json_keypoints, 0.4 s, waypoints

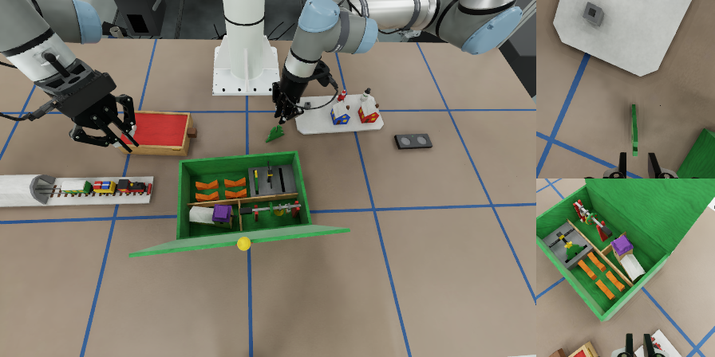R 504 -259 253, 22 26 -94, 76 -65 -1, 15. L 321 103 109, 10 -19 -98, 89 45 0, 26. Camera 804 7 707, -41 7 -91, 6 100 5
{"right": {"points": [477.6, -290.7, 365.4, 490.6, -247.9, 252.7, 517.1, -270.8, 252.5]}, "left": {"points": [309.1, 125.1, 226.6, 341.0, 112.9, 109.3, 300.1, 92.5, 109.2]}}

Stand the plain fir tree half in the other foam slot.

{"right": {"points": [477.8, -290.6, 365.2, 490.6, -247.6, 252.5, 517.5, -270.9, 252.3]}, "left": {"points": [314.3, 115.7, 182.4, 346.4, 103.7, 65.2, 305.1, 83.1, 65.1]}}
